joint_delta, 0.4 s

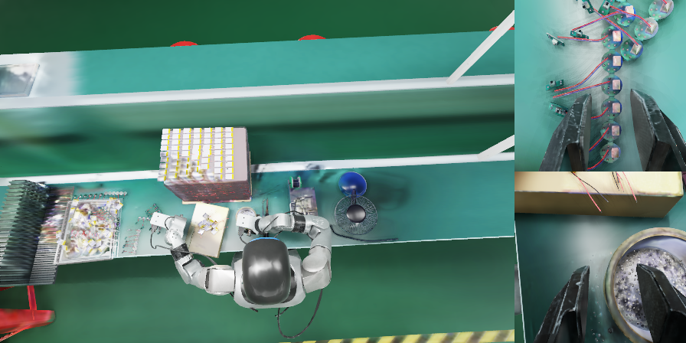R joints -54 -23 59 -22 61 62 -11, 198 87 57, 14 65 -75, 98 -21 0, 33. L joints -12 40 30 7 -96 45 83, 218 397 16, 13 45 -89, 95 -30 -1, 26. Camera 17 19 1101, 37 0 -93, -4 -100 -2

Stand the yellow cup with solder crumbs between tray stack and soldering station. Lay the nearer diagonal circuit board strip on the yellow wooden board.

R509501518515476477516499 L488480523512534528487499
